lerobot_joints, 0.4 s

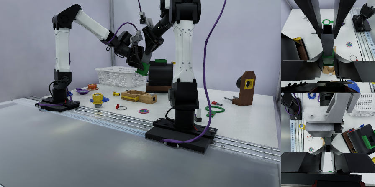R joints 32 104 107 -62 -40 -46, 304 -1 255, -1 76 -66, 100 0 -1, 21. L joints -24 94 62 -8 61 36, 304 21 176, -1 -95 -31, -100 1 1, 32. Camera -598 -497 284, 83 50 -23, 51 -86 0
{"right_j1.pos": 32.3, "right_j2.pos": 103.8, "right_j3.pos": 107.2, "right_j4.pos": -62.1, "right_j5.pos": -39.9, "right_j6.pos": -45.9, "right_grip.pos": 24, "left_j1.pos": -24.2, "left_j2.pos": 94.2, "left_j3.pos": 61.7, "left_j4.pos": -8.0, "left_j5.pos": 61.1, "left_j6.pos": 36.1, "left_grip.pos": 37}

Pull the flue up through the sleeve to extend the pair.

{"right_j1.pos": 31.8, "right_j2.pos": 103.2, "right_j3.pos": 108.8, "right_j4.pos": -62.0, "right_j5.pos": -41.1, "right_j6.pos": -46.4, "right_grip.pos": 0, "left_j1.pos": -23.9, "left_j2.pos": 94.2, "left_j3.pos": 59.7, "left_j4.pos": -9.0, "left_j5.pos": 58.9, "left_j6.pos": 35.9, "left_grip.pos": 0}
